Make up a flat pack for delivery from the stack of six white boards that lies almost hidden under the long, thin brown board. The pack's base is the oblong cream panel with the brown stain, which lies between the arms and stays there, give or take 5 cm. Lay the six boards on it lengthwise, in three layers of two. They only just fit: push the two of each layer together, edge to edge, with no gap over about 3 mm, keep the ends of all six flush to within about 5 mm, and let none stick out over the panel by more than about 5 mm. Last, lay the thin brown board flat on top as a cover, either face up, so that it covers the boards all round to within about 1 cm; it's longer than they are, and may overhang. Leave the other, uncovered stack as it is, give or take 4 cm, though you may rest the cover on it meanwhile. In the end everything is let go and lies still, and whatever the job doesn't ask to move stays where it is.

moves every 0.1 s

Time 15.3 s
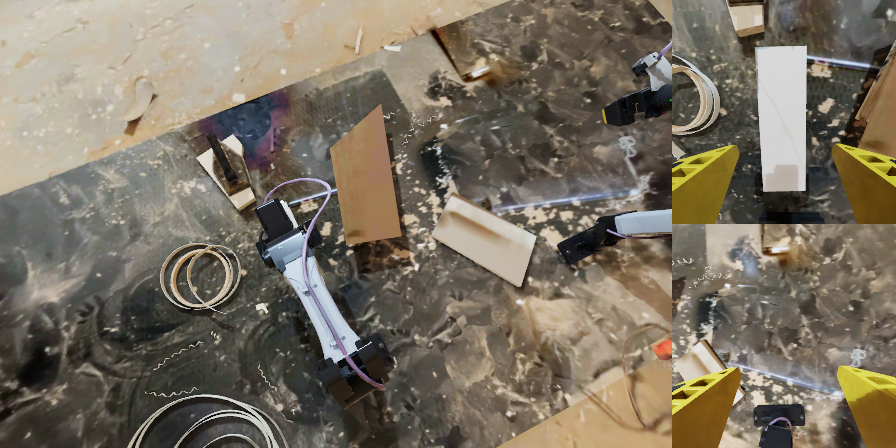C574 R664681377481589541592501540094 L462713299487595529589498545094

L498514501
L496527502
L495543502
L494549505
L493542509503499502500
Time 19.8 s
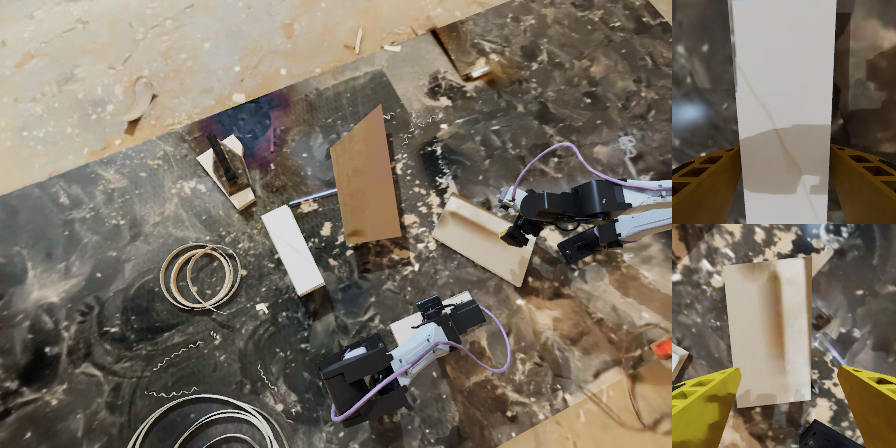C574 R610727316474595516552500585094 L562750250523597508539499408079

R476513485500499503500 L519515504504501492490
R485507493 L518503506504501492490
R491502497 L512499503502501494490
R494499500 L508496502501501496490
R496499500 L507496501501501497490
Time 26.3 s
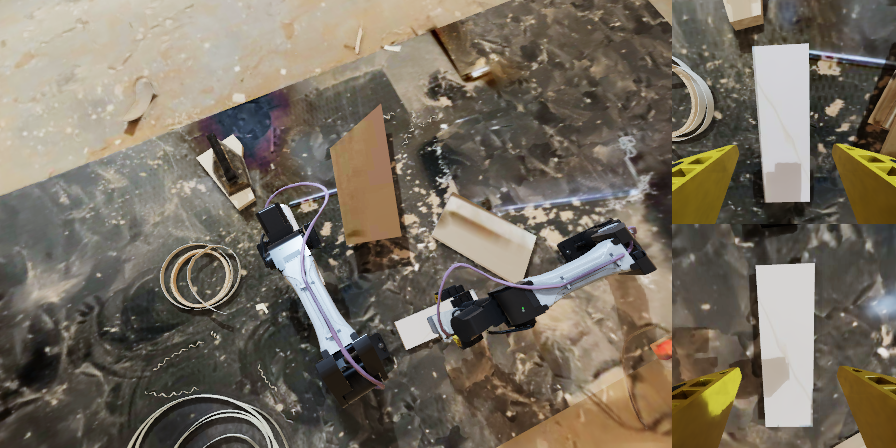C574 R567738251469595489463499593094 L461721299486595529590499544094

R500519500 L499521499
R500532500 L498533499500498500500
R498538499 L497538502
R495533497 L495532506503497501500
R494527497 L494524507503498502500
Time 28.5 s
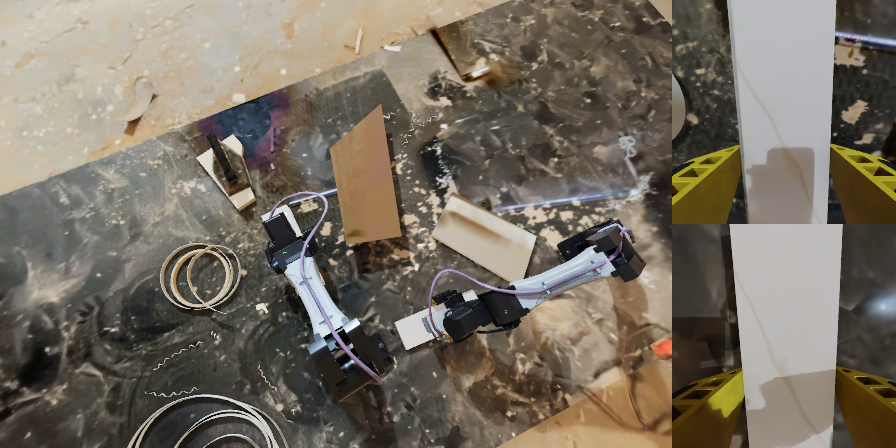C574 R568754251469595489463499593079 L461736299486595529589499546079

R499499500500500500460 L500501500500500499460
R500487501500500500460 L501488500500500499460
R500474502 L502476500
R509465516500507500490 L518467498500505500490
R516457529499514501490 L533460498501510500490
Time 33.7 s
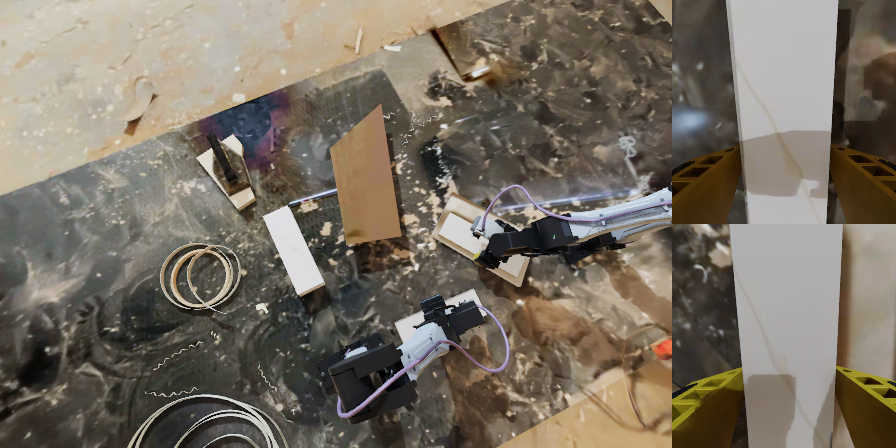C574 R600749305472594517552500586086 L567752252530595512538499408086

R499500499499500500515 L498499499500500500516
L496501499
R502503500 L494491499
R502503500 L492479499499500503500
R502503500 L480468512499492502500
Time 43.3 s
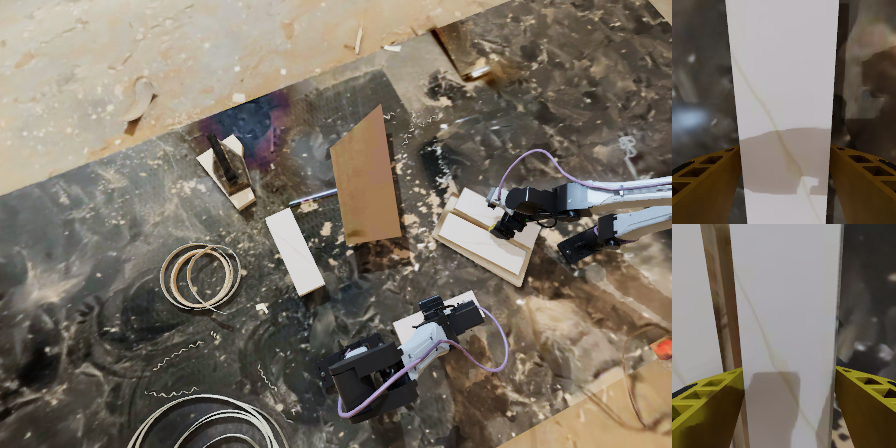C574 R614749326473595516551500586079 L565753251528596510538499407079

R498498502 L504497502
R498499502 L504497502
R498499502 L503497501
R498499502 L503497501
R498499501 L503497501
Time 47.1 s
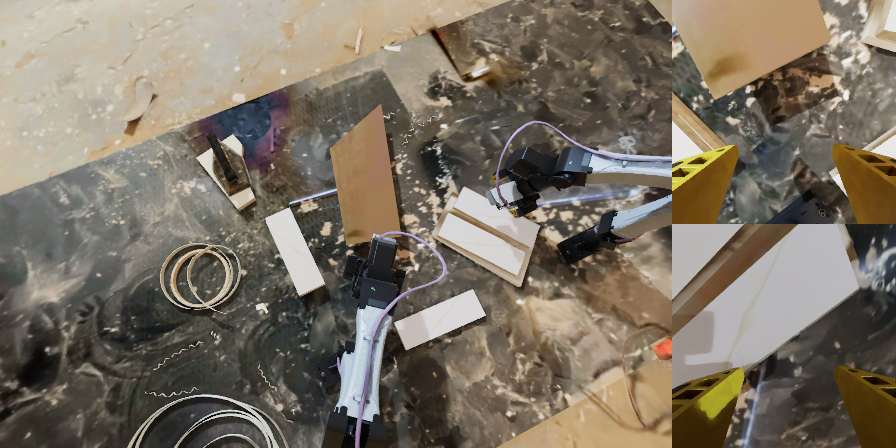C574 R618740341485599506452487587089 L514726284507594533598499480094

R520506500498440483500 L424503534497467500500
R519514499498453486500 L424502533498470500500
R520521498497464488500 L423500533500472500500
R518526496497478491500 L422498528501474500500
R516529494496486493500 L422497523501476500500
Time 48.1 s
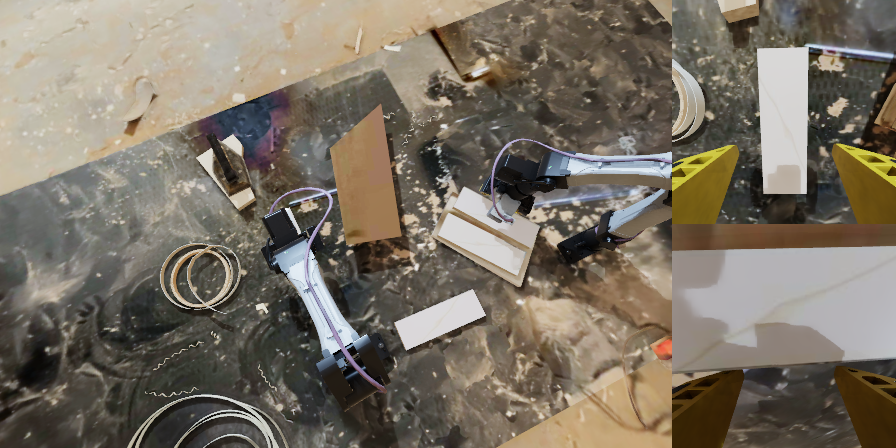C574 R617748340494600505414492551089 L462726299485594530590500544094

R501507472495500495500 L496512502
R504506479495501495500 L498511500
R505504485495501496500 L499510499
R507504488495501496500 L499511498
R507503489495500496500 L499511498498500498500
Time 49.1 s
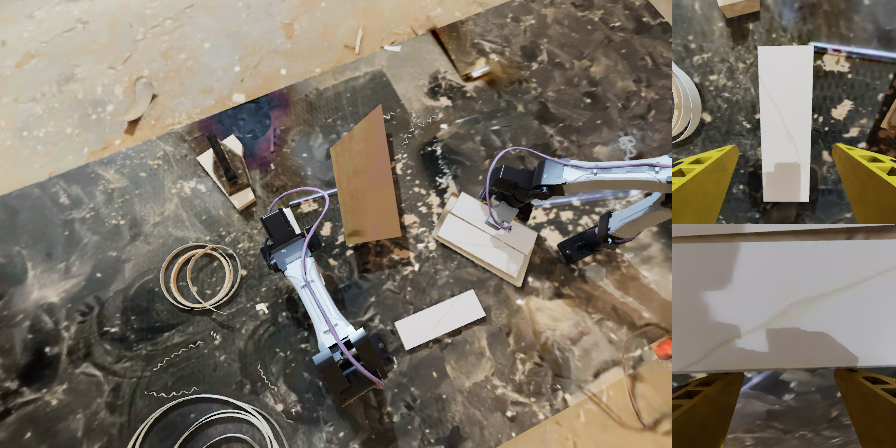C574 R617749335497600502415496552089 L461729299486595529589499545094

R504502495497499499500
R502501497
R501501498
hold
hold
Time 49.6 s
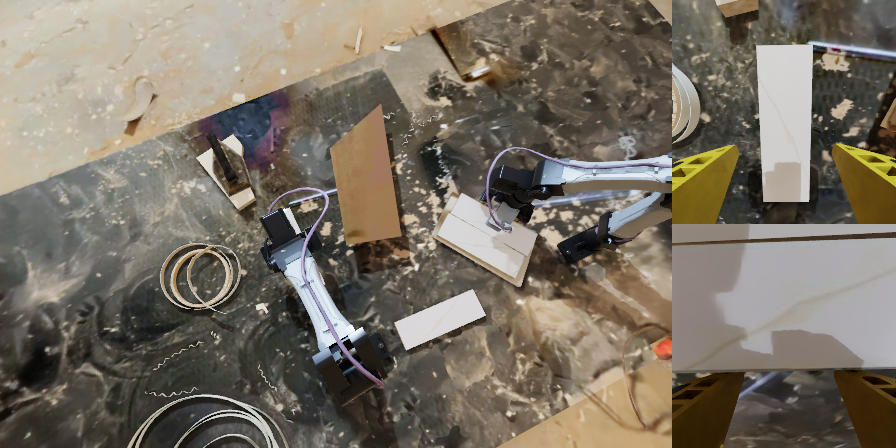C574 R618749334497600500415498552089 L461729299486595529590499545094

hold
hold
R505494505501500499482
R508487511501500500482
R509477509501503500490
R507466505501505501500
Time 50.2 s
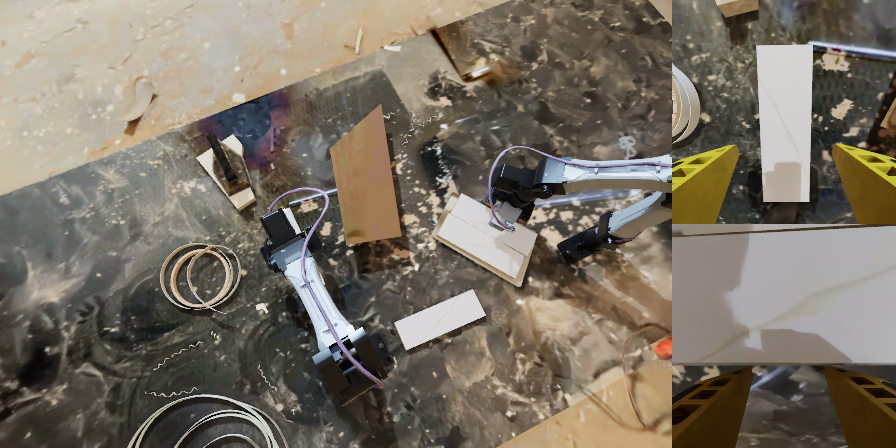C574 R620748333500600498415501552071 L461729299486595529590499545094

R508468493502518502500
R510475483502530502500
R517486473502541500500
R522494466501547499500
R523497466501551499500
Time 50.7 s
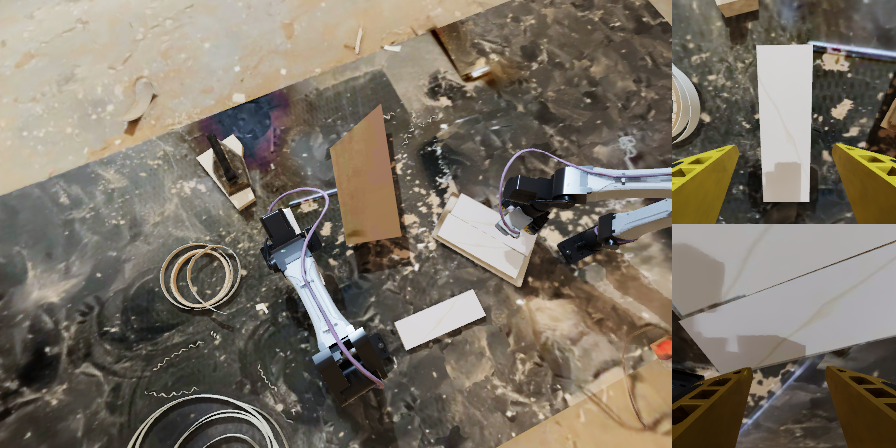C574 R625742323499600499436500577071 L461729299486595529590499545094

R520496468501553500500
R516495470502553501500
R515495470502553501500
R515496470502553501500
R515496471502553501500
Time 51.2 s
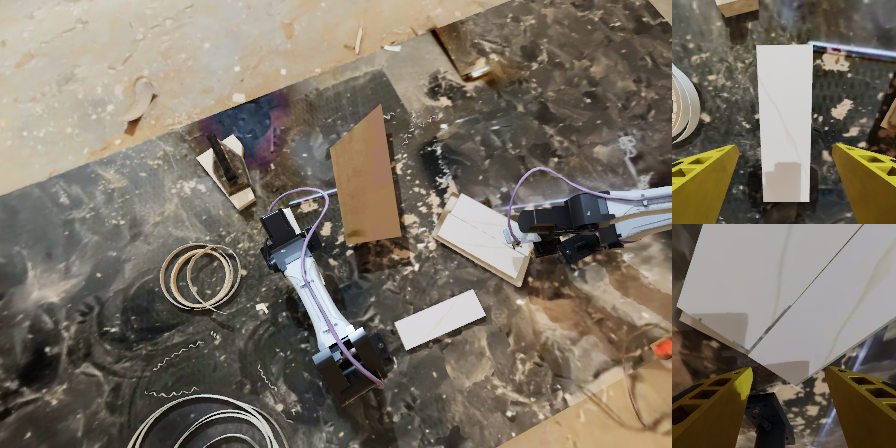C574 R633742306500600499486501599071 L461729299486595529590499545094

R515496473502552502500
R514496474502551502500
R511497478502548502500
R508498481502545502500
R504508488503535503500
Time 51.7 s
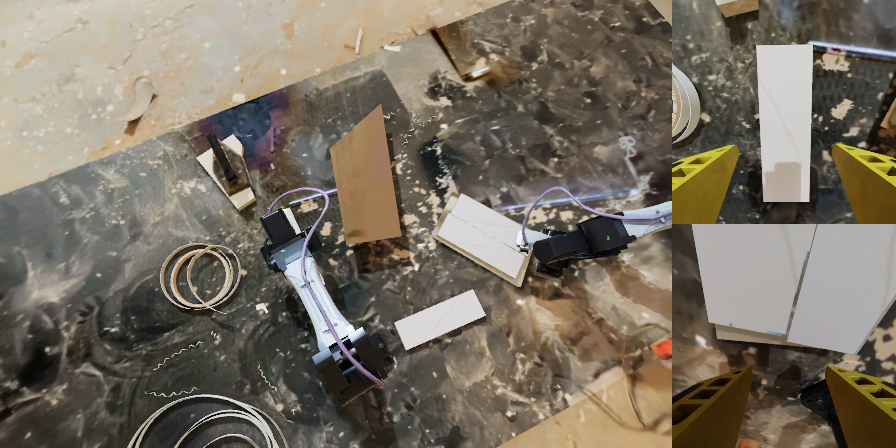C574 R639742294501600499534501594071 L461729299486595529590499545094

R502517493503527503500
R497521500503518504500
R491520502502512506500
R487513503502507506500
R486506503502505507500
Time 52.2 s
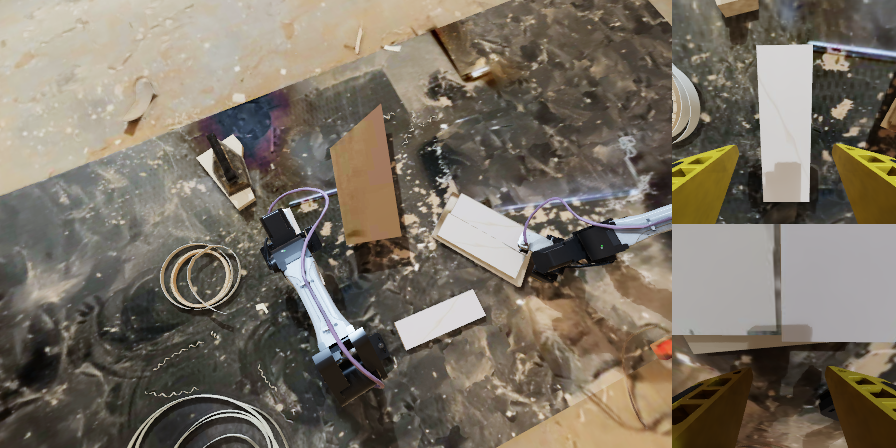C574 R642749292503600499550500587071 L461729299486595529590499545094

R486500503502503506500
R489499504503503505500
R491499505503503504500
R491499505503502504500
R492499505503502504500
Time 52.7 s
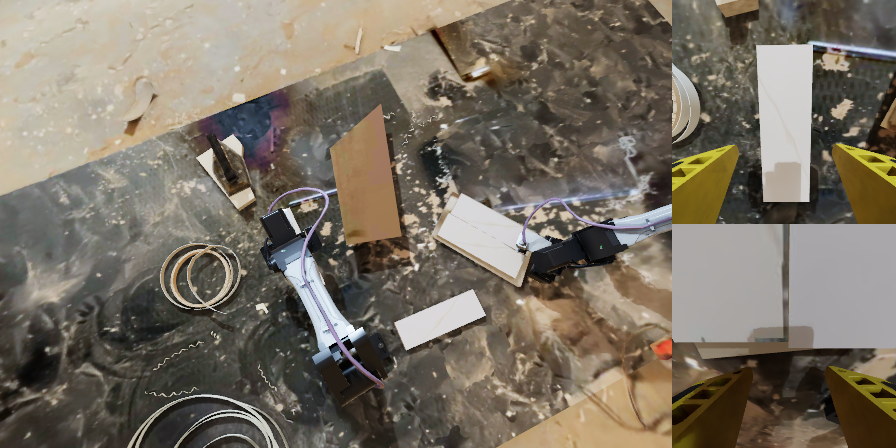C574 R640749291501600498551501586071 L461729299486595529590499545094

R493499505503501503500
R495499504502501502500
R497499502
R498499501
hold
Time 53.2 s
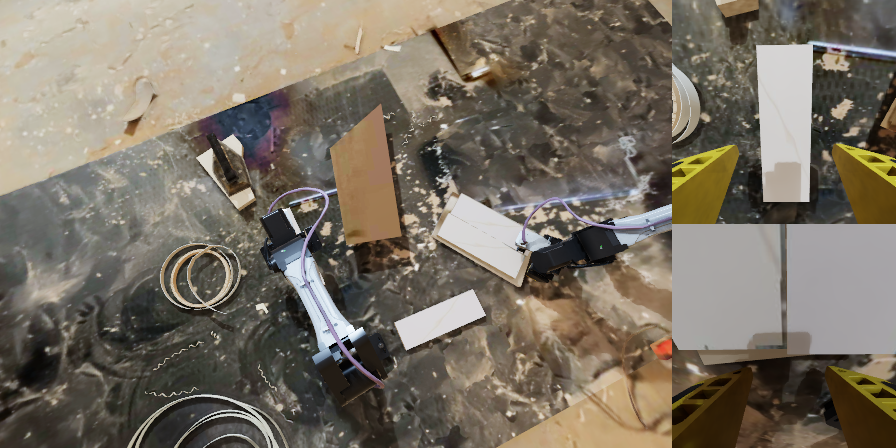C574 R639750292499600501551500586071 L461729299486595529590499545094

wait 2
R495499502
R491499504
R489499505
R489499505
R491499503
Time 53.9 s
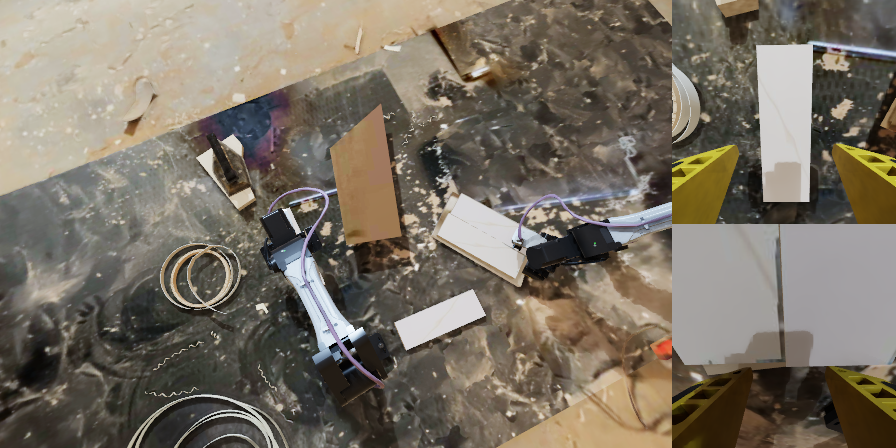C574 R636750294499600501553500585071 L461729299486595529590499545094

R492499503
R493499502
R493498502
R495498501
R496499500
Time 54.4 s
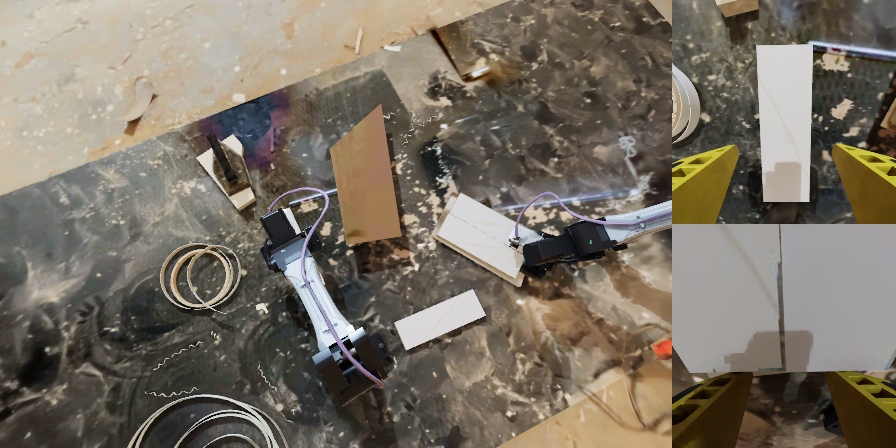C574 R635750295499600501553500585071 L461729299486595529590499545094

R497499499
R497499499
R497499499
R497499499
R498499500
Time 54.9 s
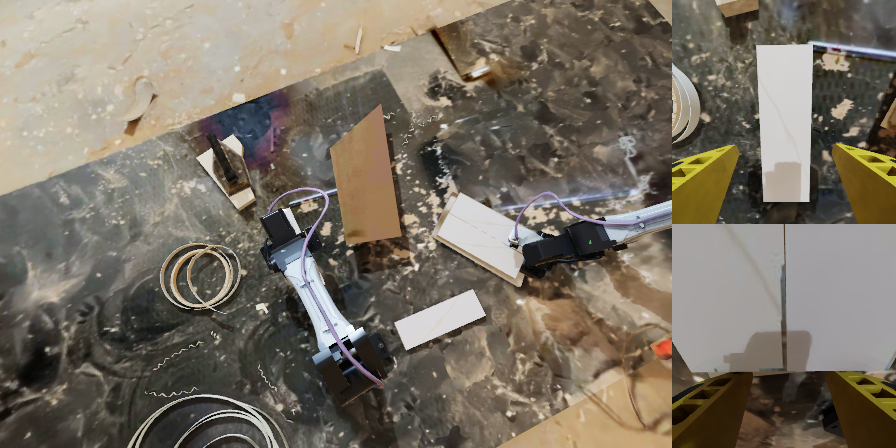C574 R634749295499600501552500586071 L461729299486595529590499545094

hold
hold
hold
hold
R505492496500500501524
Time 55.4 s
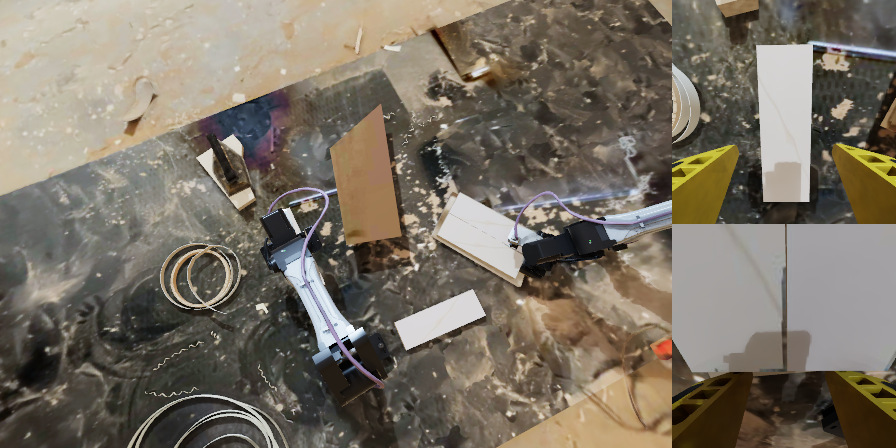C574 R634749295499600501551500586076 L461729299486595529590499545094

R510485493500500501524
R505474490500499501513
R500465489500497501500
R479472480501490502500
R464482472502483503500
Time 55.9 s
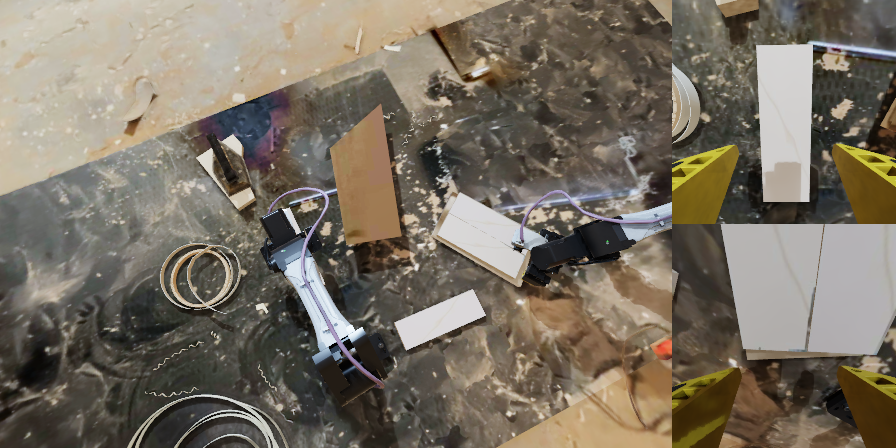C574 R628739290492600498546505589094 L461729299486595529590499545094

R449493463504476504500
R439498460504473506500
R432496458504470509500
R428493456503469512500
R428493455503467512500
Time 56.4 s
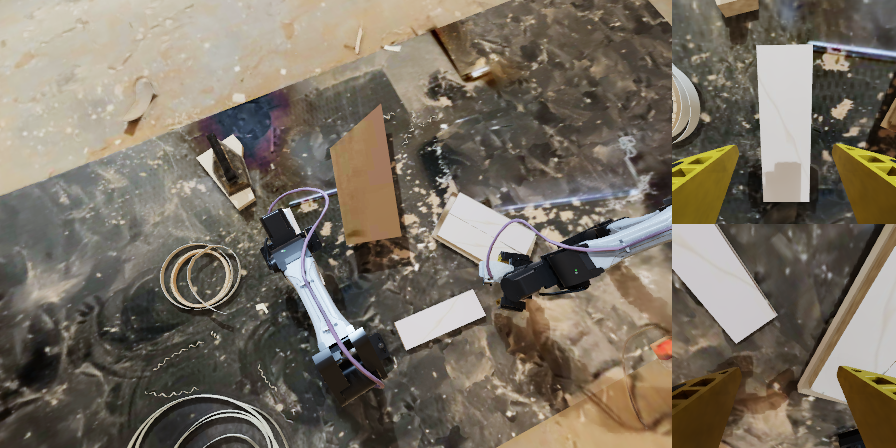C574 R602736273483598497514506599094 L461729299486595529590499545094

R429494455504467511500
R431496455504467510500
R435497456504468510500
R448499462505471508500
R459502467505474505500
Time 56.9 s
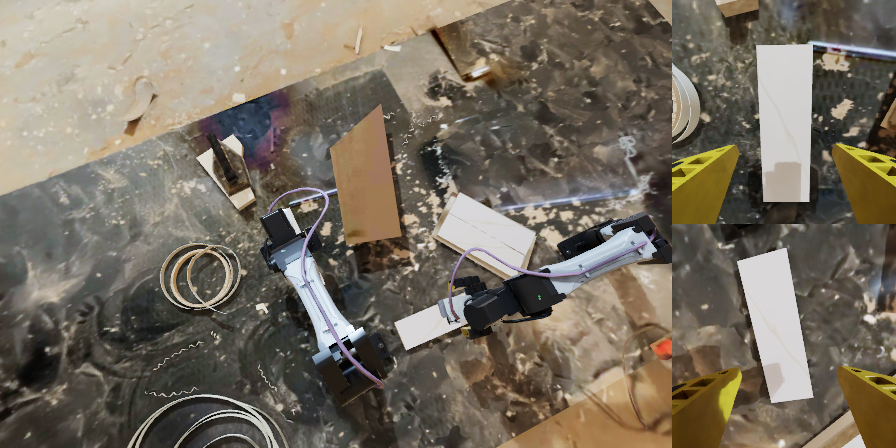C574 R571733256468594489477503597094 L461729299486595529590499545094

R478511477504481502500
R491519485504486499500
R504520491503492497500
R505515492501495497500
R505508492500497498500
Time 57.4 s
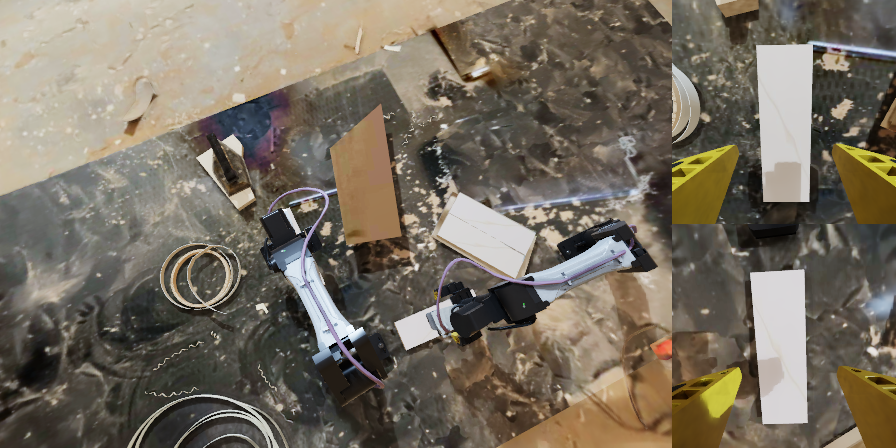C574 R566736253468594489465499594094 L461729299486595529590499545094

R505506492500497498500
R505506492
R504506492
R504506493
R504505495
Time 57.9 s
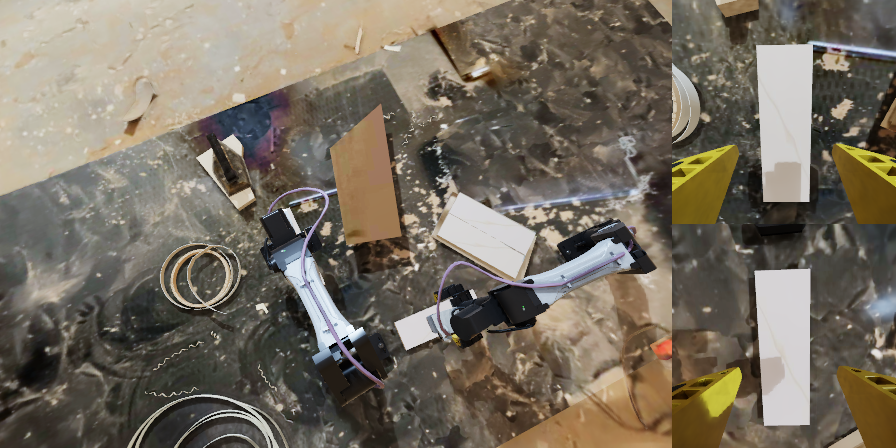C574 R567737252469594489463499593094 L461729299486595529590499545094

R503503498
hold
hold
hold
R500511500 L500510500
R500522500 L500521500
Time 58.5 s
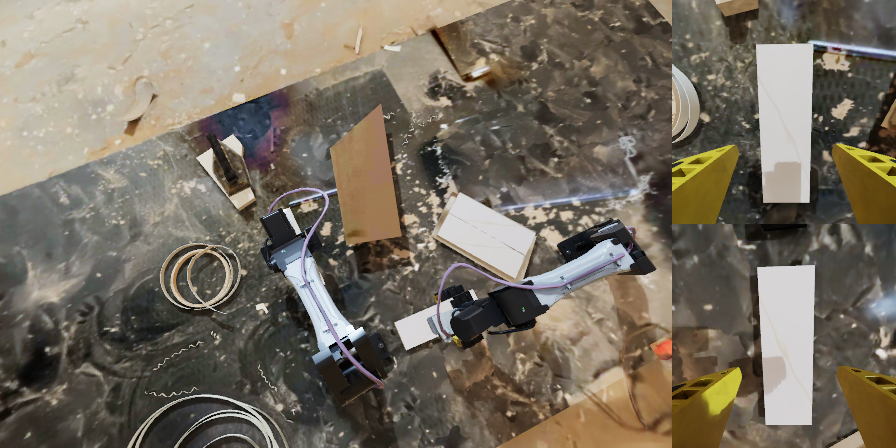C574 R567738251469594488462499593094 L461730299487595529590499545094

R500536500 L500534500
R500546500 L499541503
R499542499 L497533506
R496532498 L495523510504500502500
R495516498498501504500 L494508512505501503500
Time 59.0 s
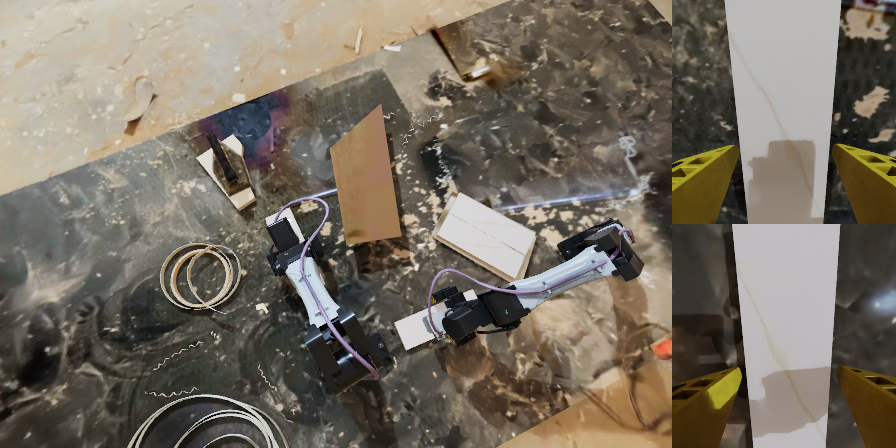C574 R568752252472596490462499593094 L463745297489596525589499545094

R495505497498501504500 L494501511505501503500
R496502498498501503500 L496498508504500502500
R497499499 L498499505
L499499503
L499500502
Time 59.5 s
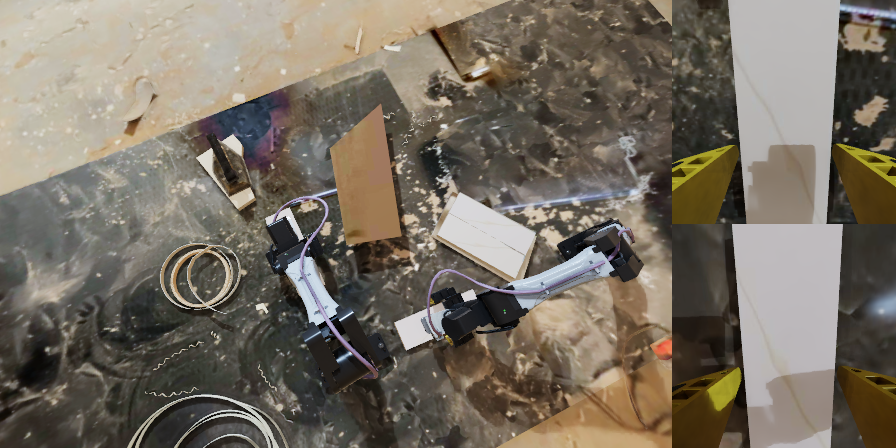C574 R567753251470595488462499593094 L461745299487595528590499545094

L499499502
hold
R500497500
R499497500
R499496500
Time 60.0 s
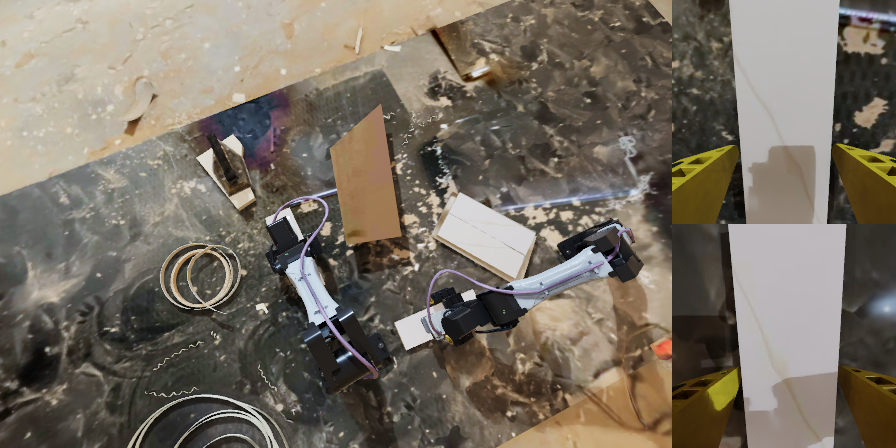C574 R567754251470595488462499593094 L461745299487595529590499545094

R499496500
R500496500
R500496500500500501460 L500500500500500500460
R499497500500500501460 L500500500500500500460
R499497500500500501460 L500500500500500500460
R499497500500500501460 L500501500500500500460
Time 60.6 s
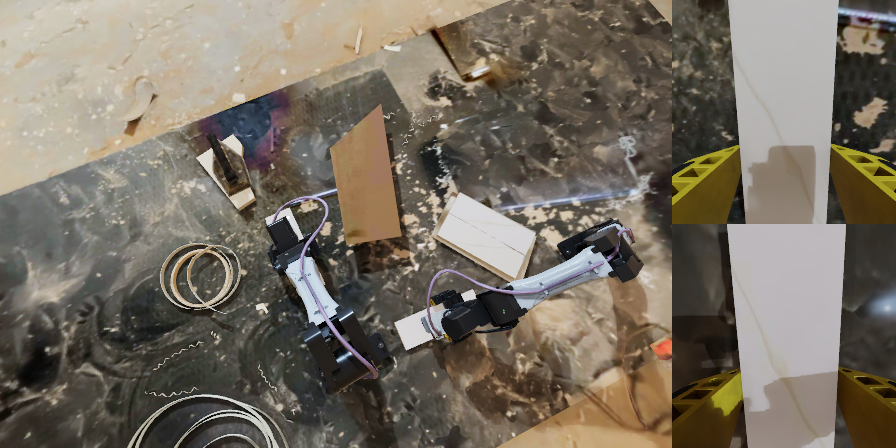C574 R568755251470595488463500593079 L461745299487595529590499545079

R500484501500500501460 L501488500500500500460
R500471502 L502475500
R509461516500507501490 L518460498500506500490
R516452529500515502490 L534446497501511501490
R527455550499526503490 L557443496503518502490
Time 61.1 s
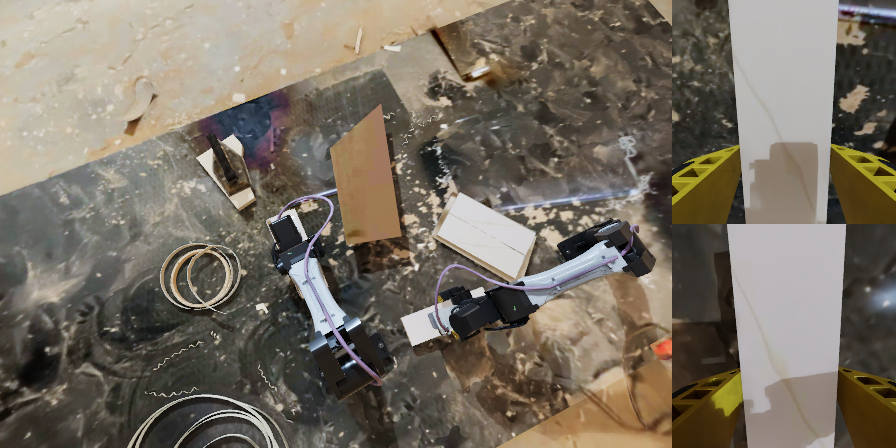C574 R573747255471595490468501595079 L467738297490596527592499540079

R534464567499534503490 L573446495503524502490
R537477581500541503490 L581462486502528501490
R534483583501543503490 L581476477500529501490
R532485579501543505490 L579487467500530500490
R531483575501542505490 L579494461499532500490
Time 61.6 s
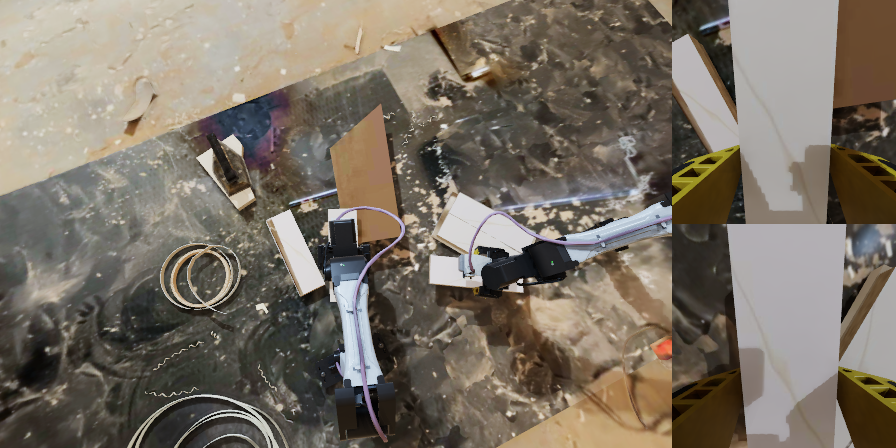C574 R592740284472596504516501599079 L500727292501595531600499500079

R528487568502540506490 L576495458500534500490
R525491562502537505490 L575494459501536500490
R517508544503526503490 L573498459501537500490
R509522529503516502490 L572502459501538500490
R499524516503508502490 L570512459501536500490
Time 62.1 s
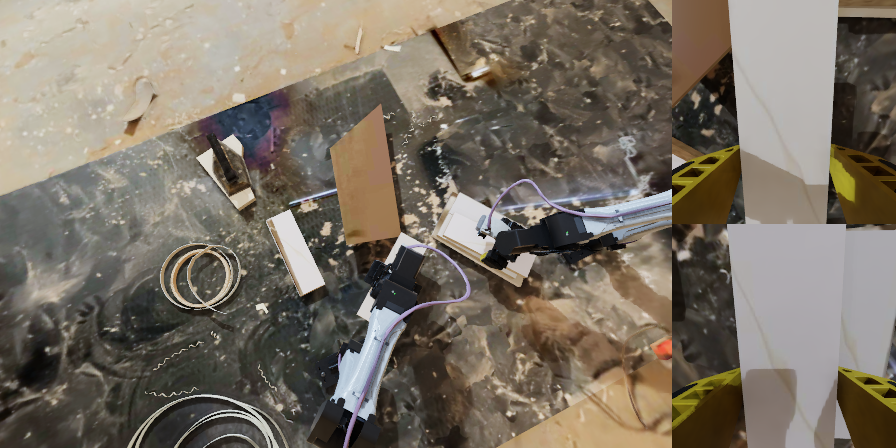C574 R602742303474596514550501587079 L532728274517596524584499446079

R493520509502504503490 L568519461502535499490
R488511506502502504490 L567525463503532498490
R489507506503502503490 L568528465503531497490
R492506506503502501490 L564527468504529495490
R494505506503502500490 L560524471505527494490
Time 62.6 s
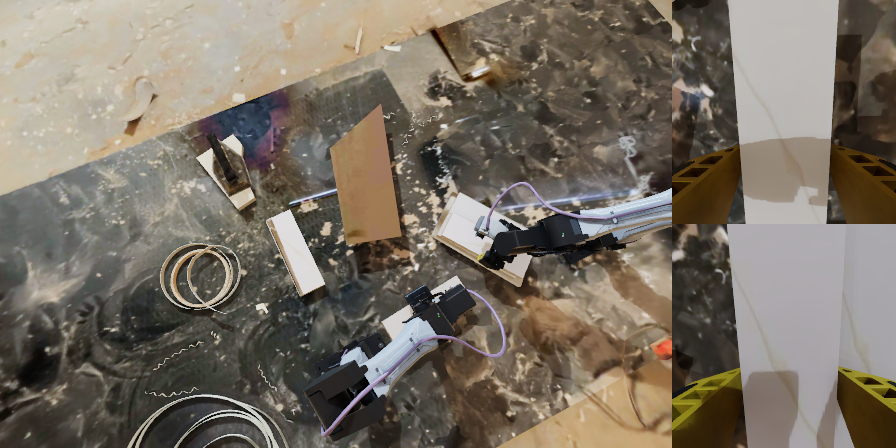C574 R601744303471595514550503586079 L556741255523597510549498413079

R495505507503501499490 L545525482505517493490
R496505507503501499490 L534528490504509493490
R496504506503501500490 L521524499504503494490
R496500505 L516519503504500494490
R497499503 L515506505504500493490
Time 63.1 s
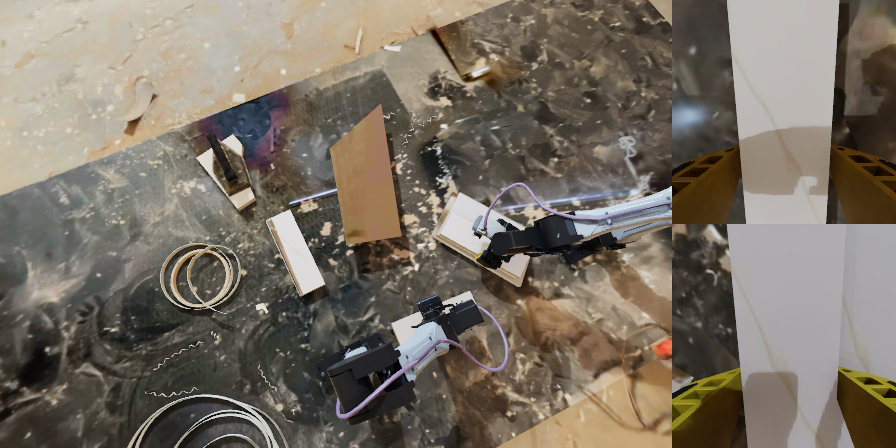C574 R600746304472595516551501586079 L564753251526596509538498407079

R498498502 L511501504503499495490
R498498501 L507498502502499497490
R498498501 L506498501
R498499500 L506498501
R498499500 L505498501
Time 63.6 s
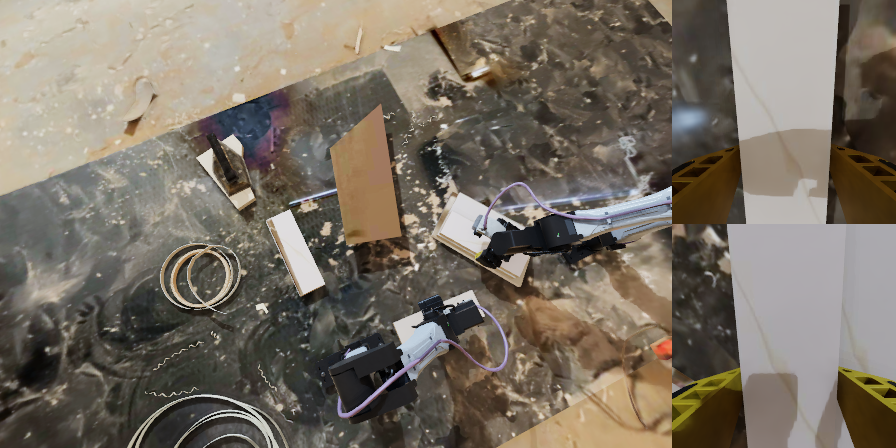C574 R600746305472595517552500586079 L566753251528595510538498408079

R498499500 L504498501
R498499500 L503498502
L502499501
hold
hold
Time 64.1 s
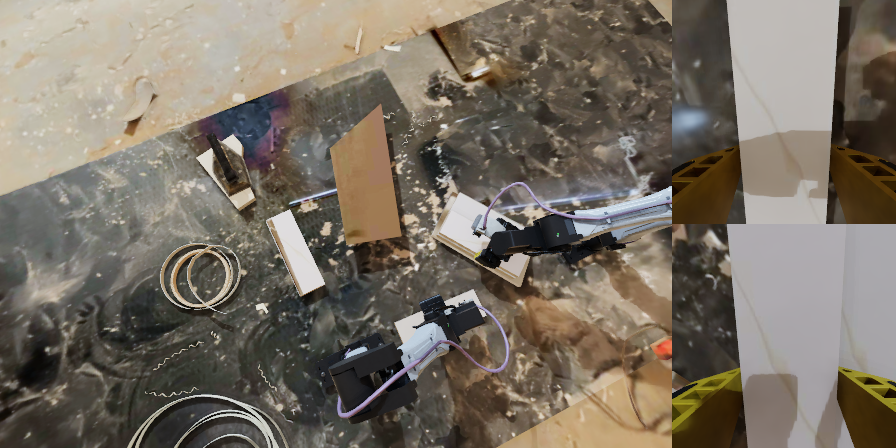C574 R600746305471594517552500585079 L566753252529595511539499408079

hold
hold
R500499499500500500516 L500499500500501500517
R500500499500500500516 L500499500500501500517
R501500499500500500515 L500499500500501500515
R504502499 L499499500
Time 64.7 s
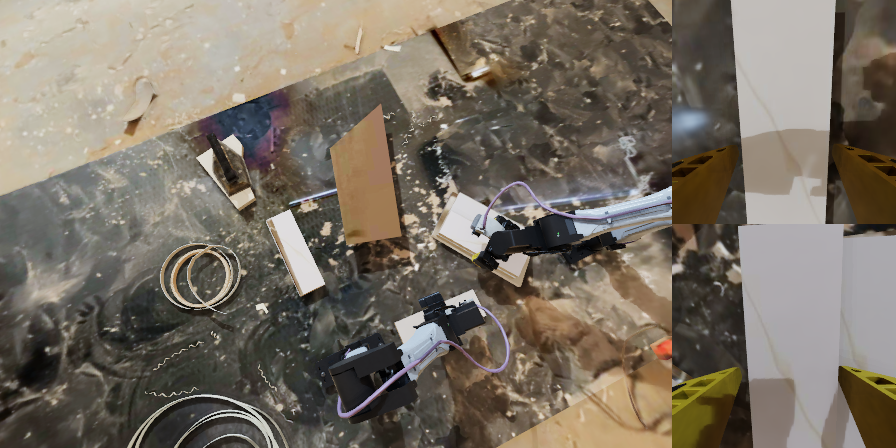C574 R598745305469594517552501586094 L567753252530595512539499408094

R506504499 L498486500
R506503499 L497474501
R506503500 L484462513500493500500
R506503500 L471457524500486500500
R506503500 L447462535499476502500
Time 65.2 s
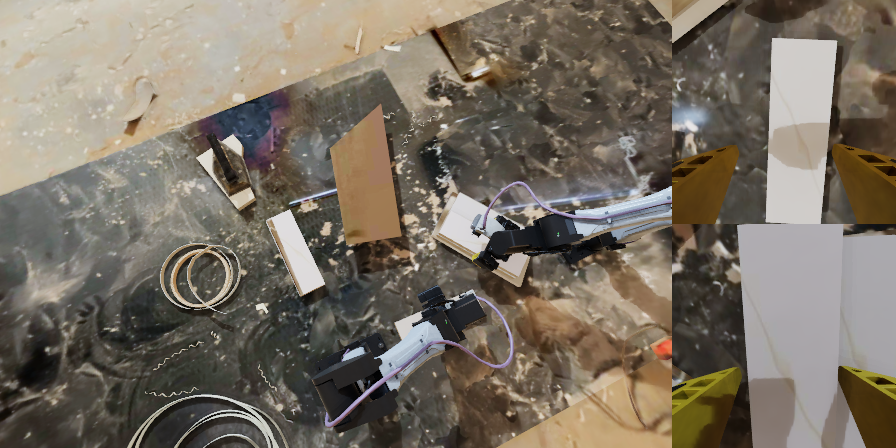C574 R598745305470594517552501586094 L563741258532593516547499412094

R505502500 L433469539497470504500
R504489499 L425471537496467504500
R502476498 L424469533496466504500
R490467483500492500500 L423473530496465503500
R476460467499484503500 L422478529496463502500
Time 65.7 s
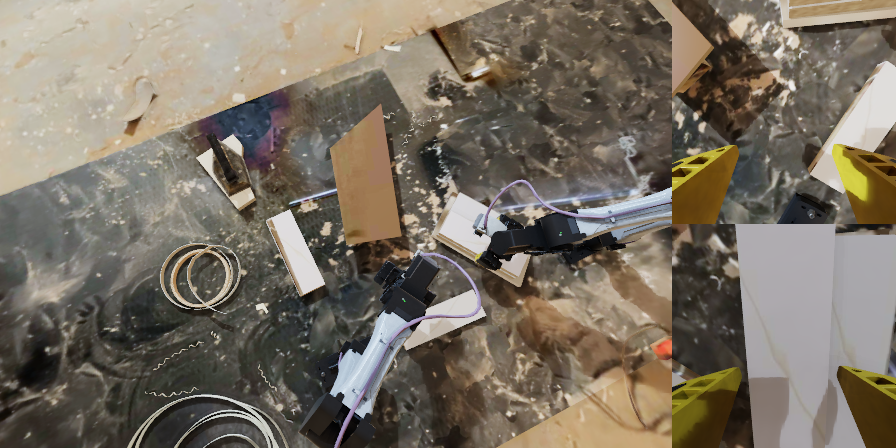C574 R599740303473595517550499587094 L535729277519593530585499447094

R462469444499473503500 L421490529495463502500
R458483430499465500500 L422496529496464501500
R455498422500460497500 L424499530497466501500
R456503420500458497500 L425500532497467500500
R456499421500458498500 L425499532499470499500
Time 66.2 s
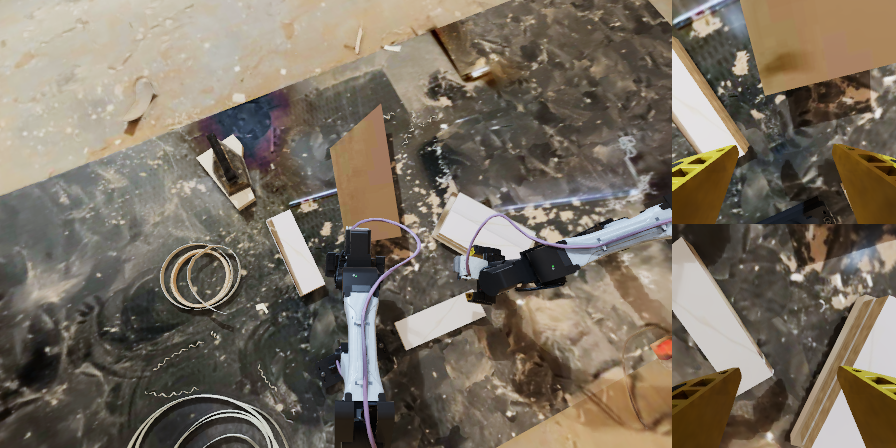C574 R581735277466594504509499600094 L501728289500595530600500500094

R456496421499458499500 L423498533501471500500
R462496430499462499500 L422500526502474500500
R470500439500465498500 L422501521502476500500
R485509459500475497500 L430503515502479500500
R494516473500482497500 L440504512502483500500
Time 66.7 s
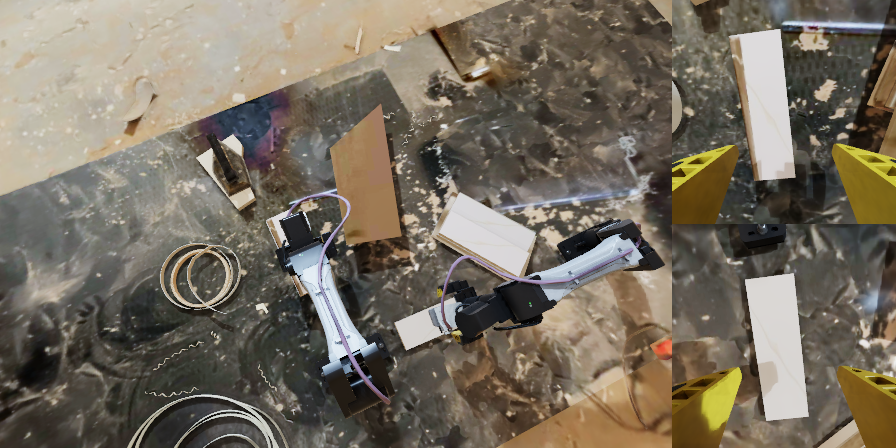C574 R567734254466594491470498595094 L469729297488595528592500539094

R503516486500489496500 L462509509502490500500
R501510490499493498500 L477513507502495500500
R500504490498495499500 L490510504
R499502490497496500500 L496507502
R499502490497497499500 L499506499
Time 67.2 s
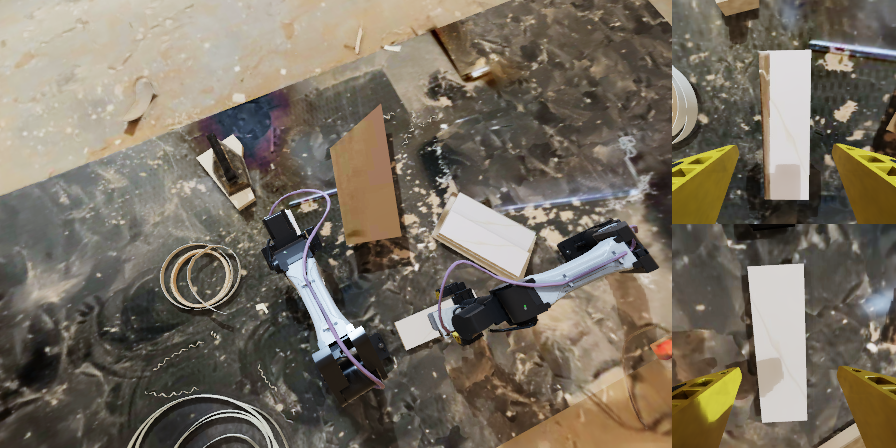C574 R567737253469595491465497594094 L461731300485594530589500545094

R499502490497497499500 L501507497
R499502491498498500500 L501508496498500498500
R500502494 L501508496498500498500
R500500496 L502507496498500498500
R498500498 L502505497
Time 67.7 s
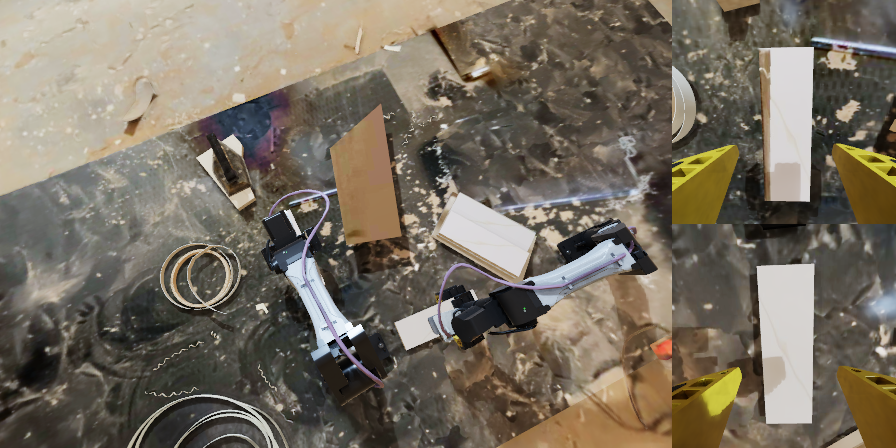C574 R568737251470595489463499593094 L461732299485595529589500546094

R498500500 L502503499
R498500500
R498499500
hold
hold
